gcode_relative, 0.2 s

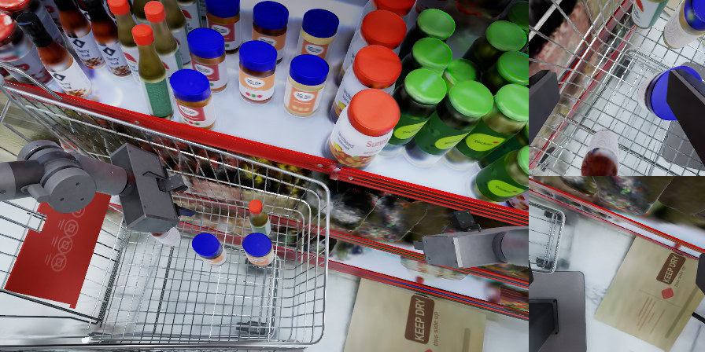R 372 -419 -58, 29 0 -96, -1 -100 0, 80. L 538 51 -129, 9 -51 -85, -97 -24 4, 52. Camera 255 -39 562, 42 -11 -90, -13 -99 6

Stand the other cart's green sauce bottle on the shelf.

T2 G91 G1 X-9.6 Y-69.2 Z6.9 A-1.8 B0.9 C3.8 S52.6
